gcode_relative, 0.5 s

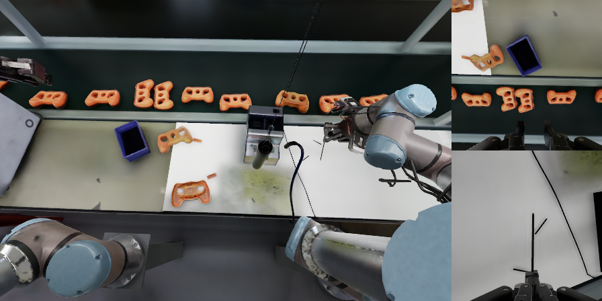R 429 -350 87, 18 19 -96, 25 94 24, 2. L 376 418 427, 48 2 -88, -2 100 0, 26. Camera 78 -3 757, 40 3 -92, 4 -100 -2

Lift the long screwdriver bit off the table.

T1 G91 G1 X41.1 Y24.0 Z92.8 A21.2 B-2.3 C-18.6 S0.0
T2 G91 G1 X0.0 Y0.0 Z0.0 A0.0 B0.0 C0.0 S26.5
